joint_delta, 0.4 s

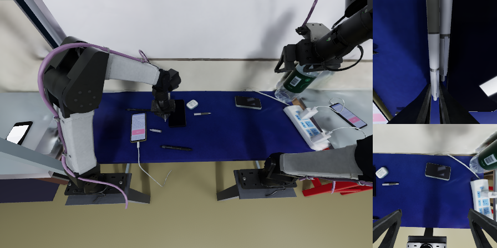R joints -12 75 90 -79 -6 -12, 274 -350 302, 44 2 -90, 3 -100 -1, 90. L joints -37 120 81 -51 0 -39, 304 84 17, 0 1 -100, 3 -100 -1, 10. Camera -87 -1 563, 53 -3 -85, -3 -100 1

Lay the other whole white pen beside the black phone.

L500501501496503502490
